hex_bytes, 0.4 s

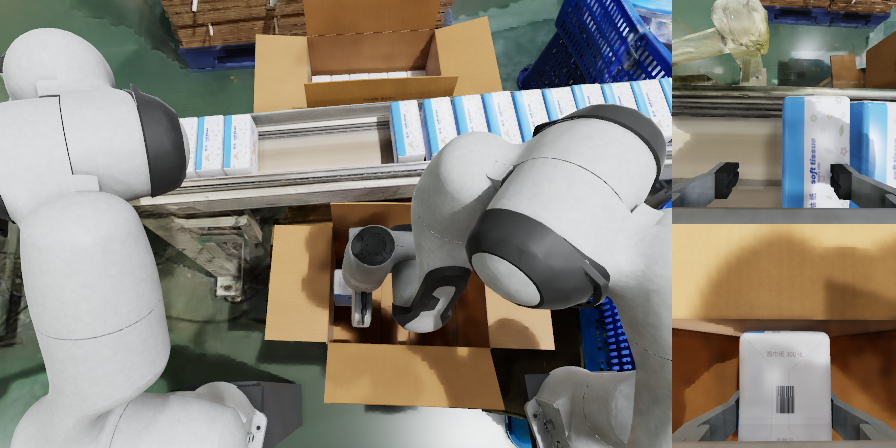R 23 977 218, -6 100 0, 3 1 100, 48. L -518 846 500, 6 100 0, 100 -6 5, 77. Camera 906, -3 94 35, 100 3 0

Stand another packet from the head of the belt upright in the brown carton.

7D5803A728008008006FA80675178E800800800000
